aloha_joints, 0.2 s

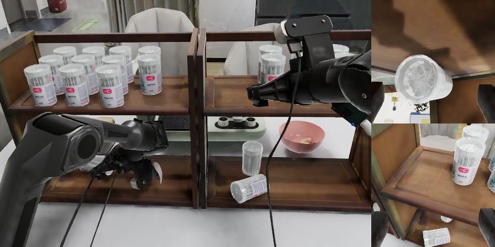R joints 32 60 -65 -21 37 22, 303 -144 356, 84 31 -44, 35 -94 1, 83. L joints -29 127 -89 55 65 69, 463 241 64, 39 66 -64, -84 55 5, 83. Camera -249 -31 604, 86 8 -50, 7 -100 -3
[-0.507, 2.220, -1.557, 0.968, 1.143, 1.207, 0.99, 0.554, 1.053, -1.140, -0.362, 0.641, 0.380, 0.99]

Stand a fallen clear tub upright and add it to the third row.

[-0.454, 2.243, -1.548, 1.021, 1.054, 1.217, 1.00, 0.576, 1.055, -1.107, -0.416, 0.650, 0.274, 1.00]
